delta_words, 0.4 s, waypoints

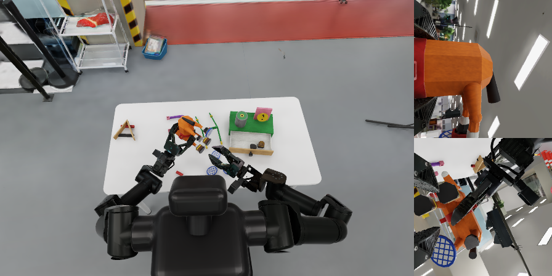R 24 1047 493, -80 -4 60, 27 -91 31, 53. L -82 1015 618, 56 -40 73, 79 0 -61, 72. Camera 1280, 0 88 47, 100 0 0

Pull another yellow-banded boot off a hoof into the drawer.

R left 9 down 26 near 13 tipaway 19 cw 3 tipright 18 close 1 L right 0 tipaway 0 close 41
